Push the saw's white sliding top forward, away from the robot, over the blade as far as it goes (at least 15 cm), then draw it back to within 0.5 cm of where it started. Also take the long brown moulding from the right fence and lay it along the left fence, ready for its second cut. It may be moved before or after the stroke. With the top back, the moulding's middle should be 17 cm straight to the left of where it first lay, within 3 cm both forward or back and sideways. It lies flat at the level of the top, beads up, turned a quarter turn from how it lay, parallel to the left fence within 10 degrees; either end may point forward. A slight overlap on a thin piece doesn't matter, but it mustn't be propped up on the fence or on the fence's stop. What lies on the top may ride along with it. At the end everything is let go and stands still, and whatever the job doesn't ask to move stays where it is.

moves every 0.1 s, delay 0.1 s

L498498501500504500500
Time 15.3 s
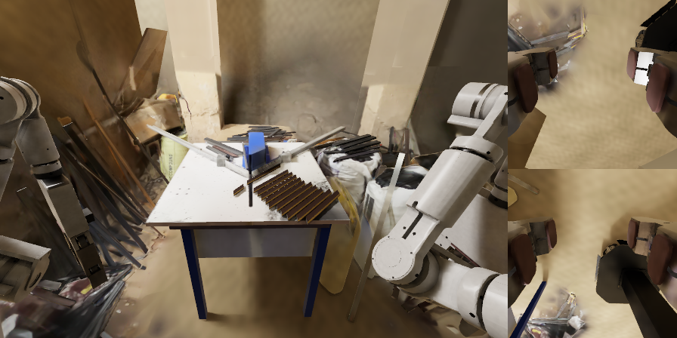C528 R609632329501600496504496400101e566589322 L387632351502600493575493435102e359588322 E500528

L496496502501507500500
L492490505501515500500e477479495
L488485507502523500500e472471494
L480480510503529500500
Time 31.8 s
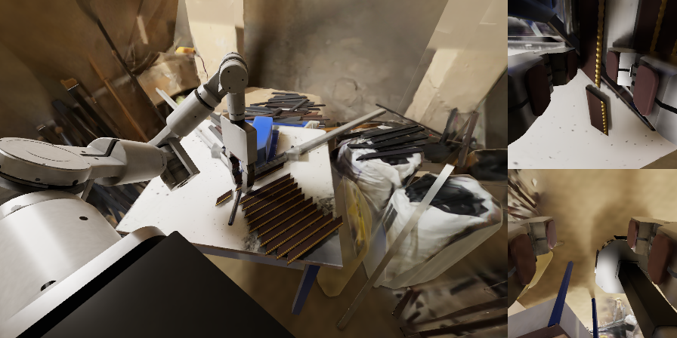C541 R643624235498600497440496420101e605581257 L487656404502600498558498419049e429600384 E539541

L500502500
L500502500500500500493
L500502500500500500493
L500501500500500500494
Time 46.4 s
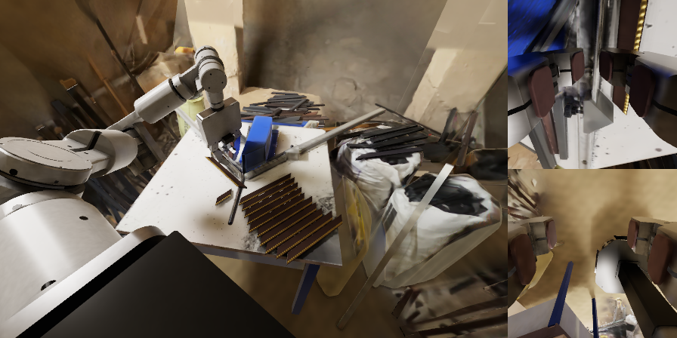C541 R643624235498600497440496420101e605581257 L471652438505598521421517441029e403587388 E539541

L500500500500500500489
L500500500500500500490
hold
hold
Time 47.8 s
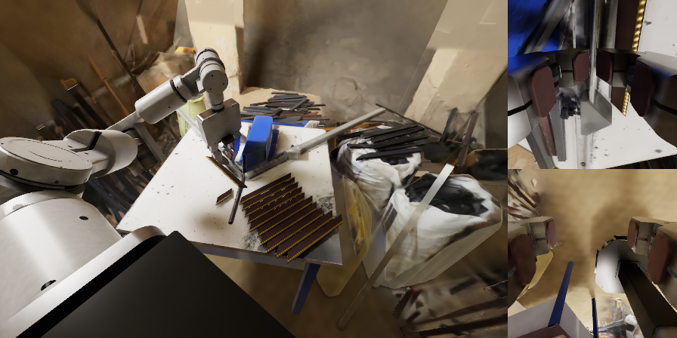C541 R643624235498600497440496420101e605581257 L471653440504598521421516441018e404587388 E539541

L502499515
L503500519
L504499524
L504499527
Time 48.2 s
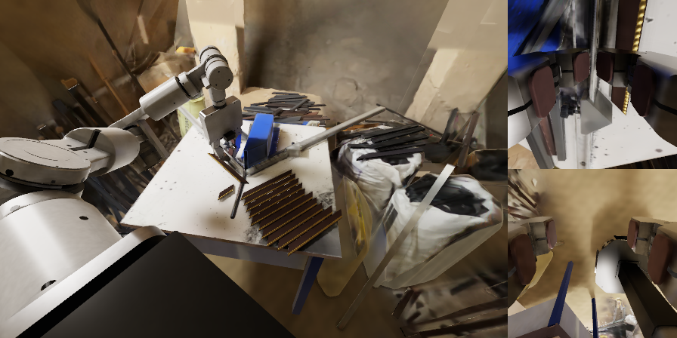C541 R643624235498600497440496420101e605581257 L472653448504598521421516441018e407585389 E539541

L505499529
L505500531
L505499532
L506499531
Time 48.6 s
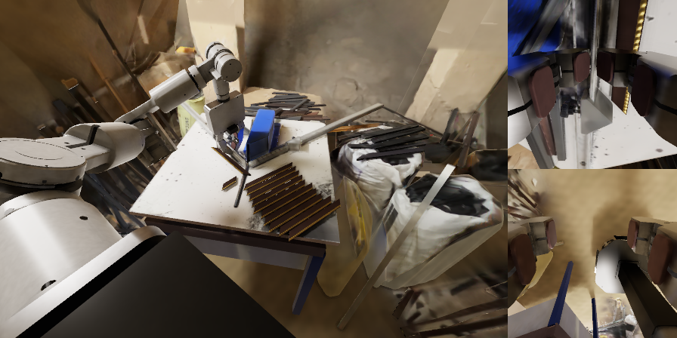C542 R648626234498600497440496420101e610583257 L480655460504598521421516441018e419582391 E539541

L505499528
L505499526
L504499521
L504499518
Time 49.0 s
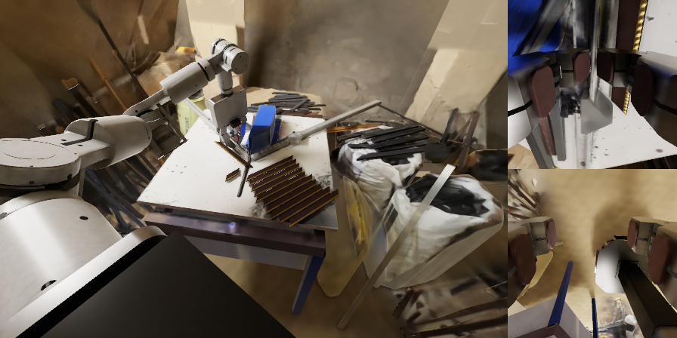C542 R648626234498600497440496420101e610583257 L482655472505598521421516441018e427577392 E539541

L502500514e519493500
L502499512e518495499
L502500509
L502500506
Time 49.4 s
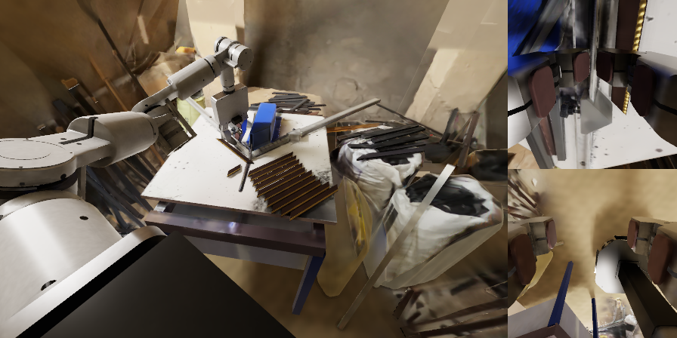C541 R643624235498600497440496420101e605581257 L477653477504598521421516441018e427572393 E539541

L501499505
L501499505
L501500503
hold
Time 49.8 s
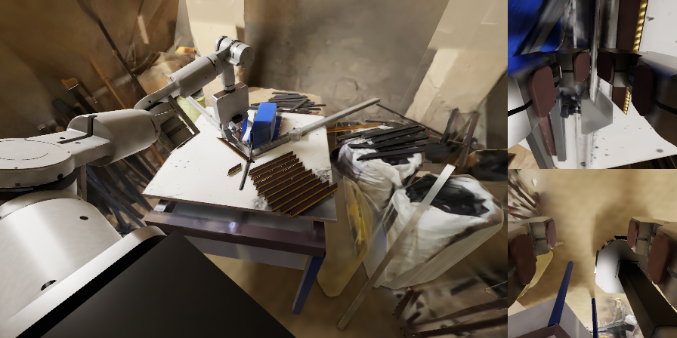C542 R648626234498600497440496420101e610583257 L483655478505598520421516441018e435572392 E539541

hold
hold
L499500498
L499500496
L498500492
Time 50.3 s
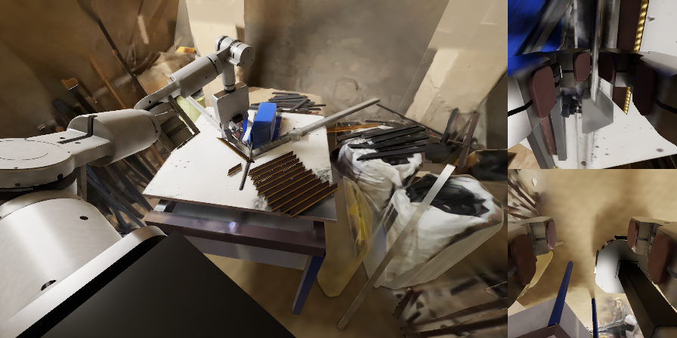C542 R648626234498600497440496420101e610583257 L483654478504598521421516442018e434573392 E539541

L498500489
L497501484e492515498
L497500480e491518497
L497501475
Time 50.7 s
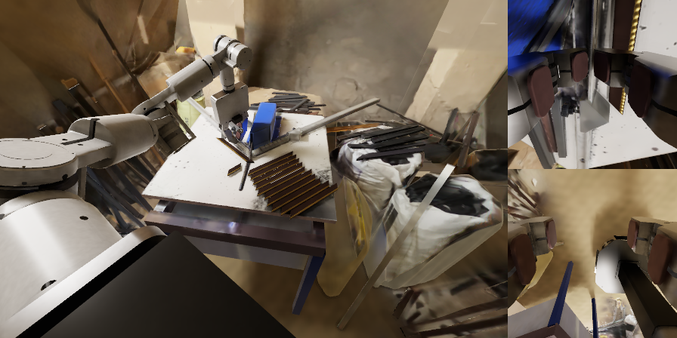C541 R643624235498600497440496420101e605581257 L478651473505597522421518442018e424577392 E539541

L495501471
L493501468
L493502465
L494502465
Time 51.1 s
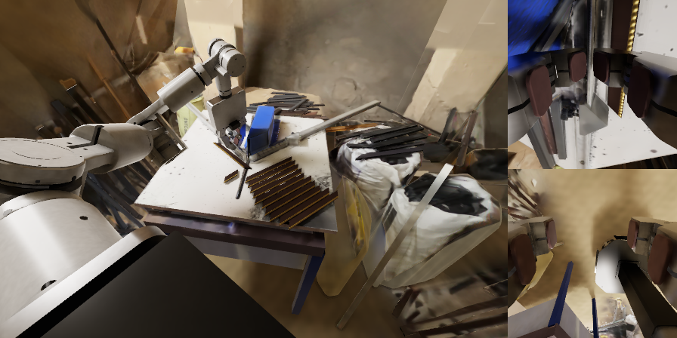C541 R643624235498600497440496420101e605581257 L475651459505597522421518441018e417585390 E539541

L493502465
L495501468
L496500470
L495500475
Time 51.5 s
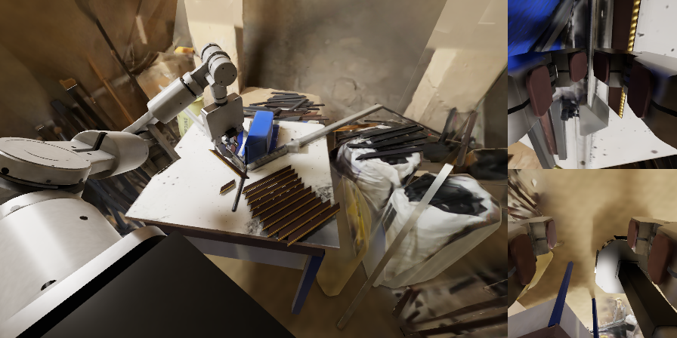C541 R643624235498600497440496420101e605581257 L473651445505597522421518441018e412591388 E539541

L496500479
L497501483
L498501487
L498501490
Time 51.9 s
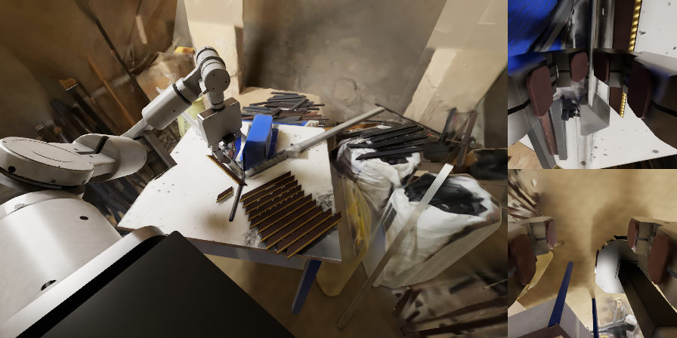C541 R643624235498600497440496420101e605581257 L472651437505597522421517442018e409595386 E539541

L499500492
L498500493
L499500494
L499500496e505505498
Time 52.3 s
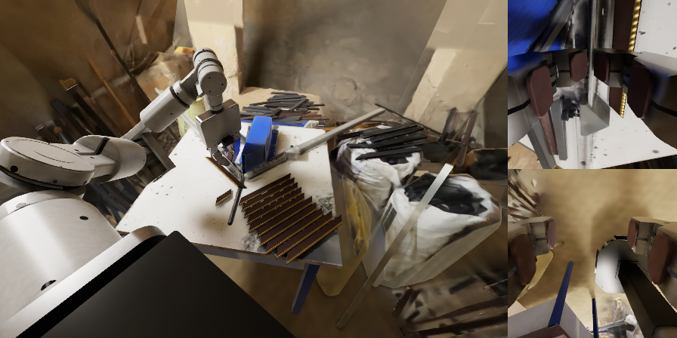C541 R643624235498600497440496420101e605581257 L471651434505597522421517442018e409596385 E539541

L499501497e506505498
L501501497
hold
hold
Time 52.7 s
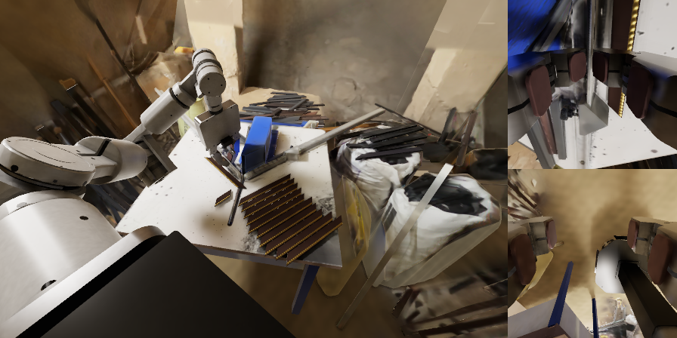C541 R643624235498600497440496420101e605581257 L471651434505597522421518441018e410597385 E539541

hold
L500498503500500501507
L500496505500500501507
L501493504500500500520
L501490502500500500519
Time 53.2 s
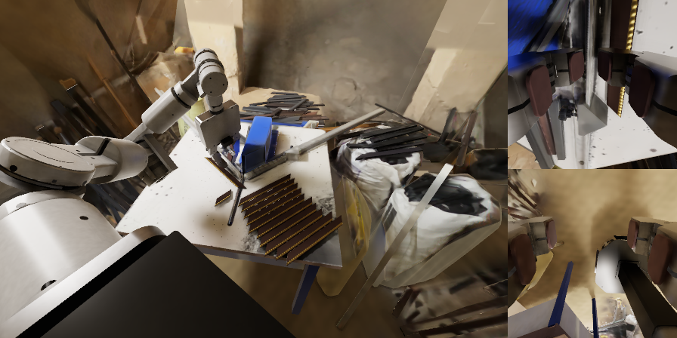C541 R643624235498600497440496420101e605581257 L470651434504598522421516441037e411596386 E539541

L499481500500501500505
L498473499
L497466491498500500540
L495461483496500500540
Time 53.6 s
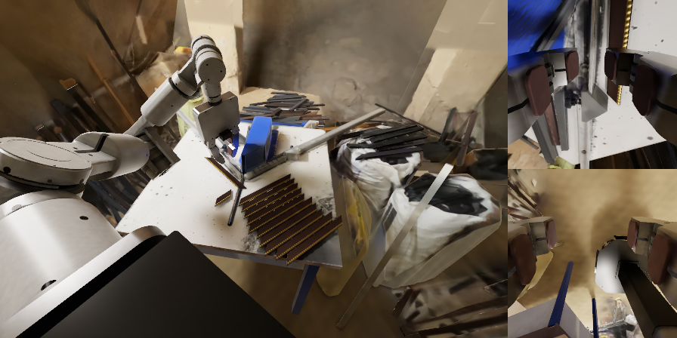C541 R643624235498600497440496420101e605581257 L469641432503598520420515441068e414590388 E539541

L496459478492500501532
L496461475489500502519e526467509
L497465477489500502506
L499471481491500501500
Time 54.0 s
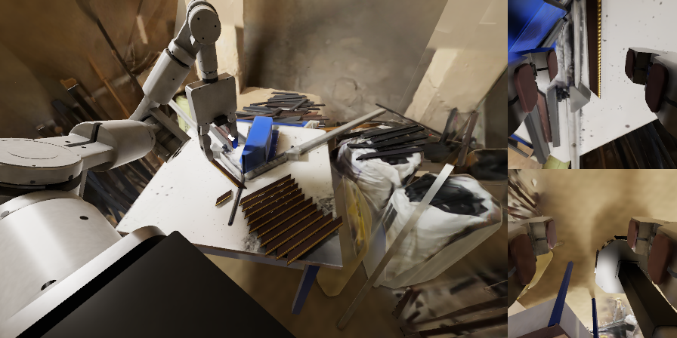C541 R643624235498600497440496420101e605581257 L466625422500600505420503440101e421579391 E539541

L499481488495500500500
L500489493497500500500
L500495497e496490502
Le494493501
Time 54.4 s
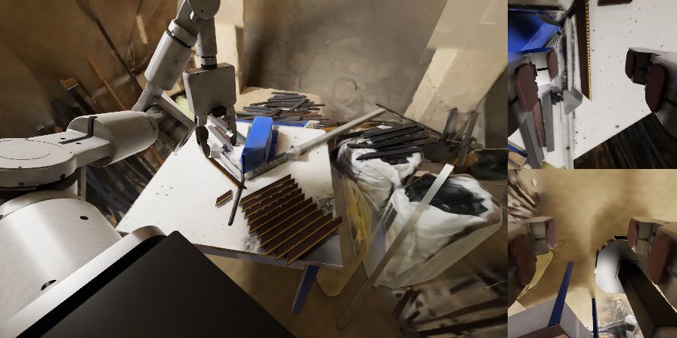C541 R643624235498600497440496420101e605581257 L467619418500600499420499440101e425573392 E539541

hold
hold
hold
hold
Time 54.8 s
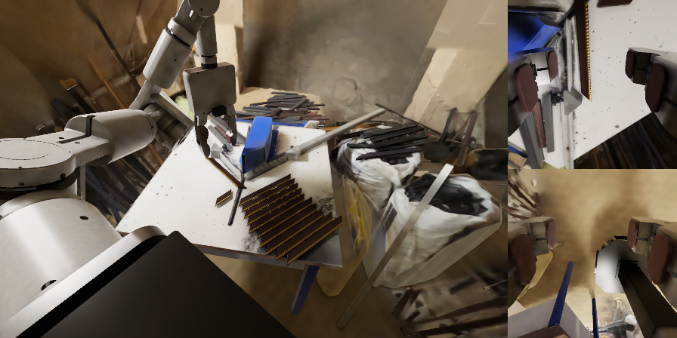C541 R643624235498600497440496420101e605581257 L466619418500600499420499440101e424572392 E539541

hold
hold
hold
hold
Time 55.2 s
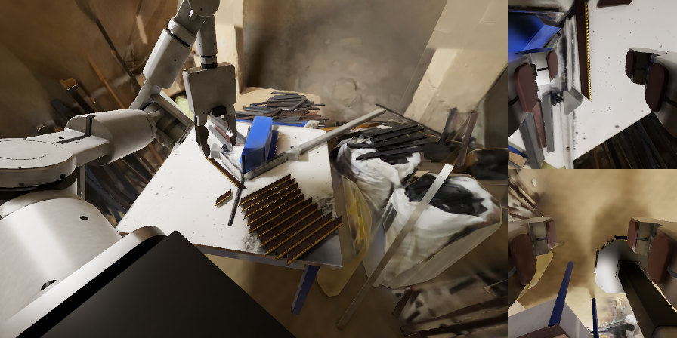C541 R643624235498600497440496420101e605581257 L466619418500600499420499440101e424572392 E539541

hold
hold
hold
hold
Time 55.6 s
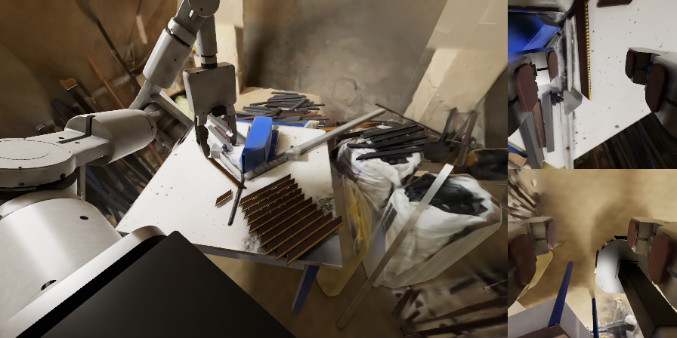C541 R643624235498600497440496420101e605581257 L466619418500600499420499440101e424572392 E539541

hold
hold
hold
hold
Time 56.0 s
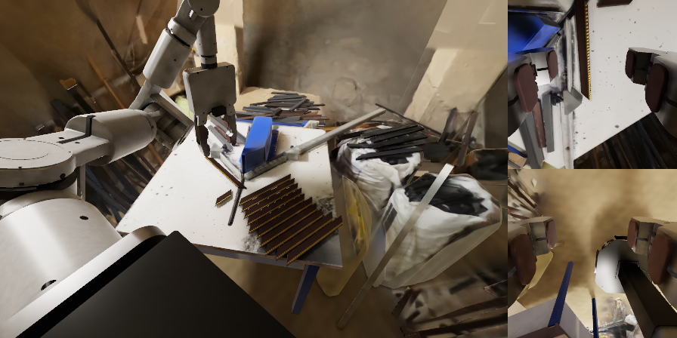C541 R643624235498600497440496420101e605581257 L466619418500600499420499440101e424572392 E539541

done
